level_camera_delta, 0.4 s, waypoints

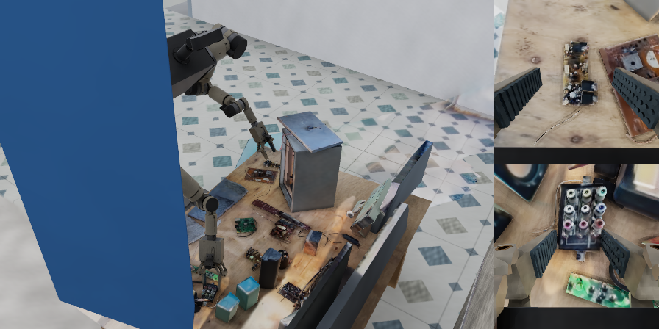R -129 1279 1074, 0 91 -41, -98 9 19, 49. L 125 1243 1901, 46 85 -26, -51 1 -86, 75. Camera 1304, 0 56 83, 100 0 0

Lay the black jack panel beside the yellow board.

R510456527500497500485 L500500500500500500501
